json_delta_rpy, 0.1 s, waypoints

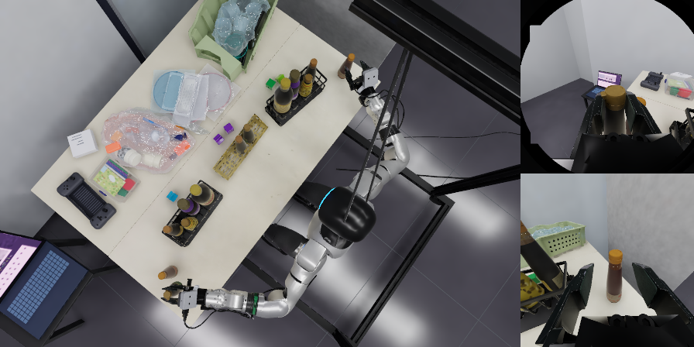R 263 -490 153, 86 -50 -12, -51 -86 -2, 55. L 280 511 188, 82 57 -5, 57 -82 0, 24. Camera 157 174 1410, 10 -12 -99, -78 -62 0

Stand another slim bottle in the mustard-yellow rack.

{"right": {"position": {"x": -4.7, "y": -4.6, "z": -3.5}, "rotation": {"roll": -0.9, "pitch": 1.6, "yaw": -0.7}, "grip": 0.71}, "left": {"position": {"x": 0.2, "y": 0.0, "z": 0.1}, "rotation": {"roll": -0.4, "pitch": -0.2, "yaw": 0.1}, "grip": 0.00}}
